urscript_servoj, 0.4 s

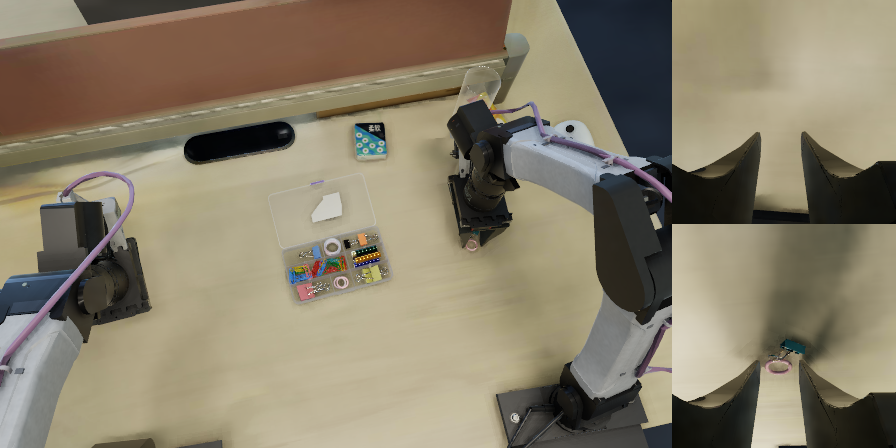R joints 12 111 68 -48 0 15, 291 -237 13, -1 0 -100, -5 -100 0, 29. L joints -3 70 48 -46 -4 -8, 241 303 109, 39 4 -92, 11 -99 0, 30. Camera 3 43 868, 38 -6 -92, -16 -99 0
servoj([0.2128, 1.9401, 1.1916, -0.8295, 0.0003, 0.2691]) # right
rq_move(169) # right
servoj([-0.0568, 1.2146, 0.8447, -0.8007, -0.0661, -0.1482]) # left
rq_move(167) # left

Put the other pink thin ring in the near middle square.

servoj([0.2145, 1.9432, 1.2095, -0.8532, 0.0019, 0.2713]) # right
rq_move(222) # right
